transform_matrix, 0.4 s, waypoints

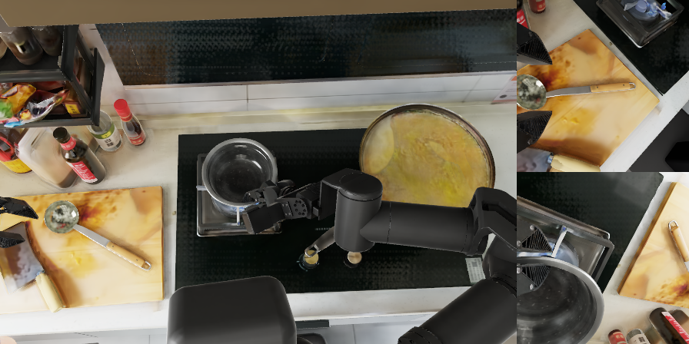R 392 -38 155, 25 52 -82, 86 27 43, 13. L 338 437 220, 6 -48 -87, -74 56 -36, 54. Camera 36 -35 1211, 38 -3 -93, -5 -100 1
right matrix: -0.446 0.860 0.247 0.392 0.812 0.273 0.516 -0.038 0.377 0.430 -0.820 0.155; gripper: 0.013
left matrix: -0.667 -0.743 0.058 0.338 -0.669 0.564 -0.484 0.437 0.327 -0.362 -0.873 0.220; gripper: 0.054

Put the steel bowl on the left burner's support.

right matrix: -0.449 0.861 0.237 0.394 0.809 0.279 0.518 -0.032 0.380 0.425 -0.822 0.113; gripper: 0.000
left matrix: -0.668 -0.742 0.055 0.339 -0.668 0.565 -0.484 0.437 0.328 -0.361 -0.873 0.219
